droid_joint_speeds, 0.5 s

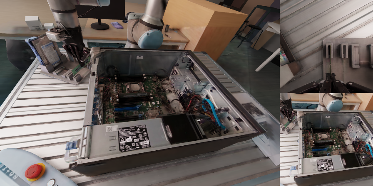R joints 10 -98 140 -132 -88 -230, 193 -302 67, 2 1 -100, -48 -88 -2, 2. Camera 693 -158 410, -63 23 -75, 20 97 13

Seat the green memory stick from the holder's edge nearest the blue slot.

[0.41, 0.00, -0.73, 0.73, 0.00, 0.80, 1.00]
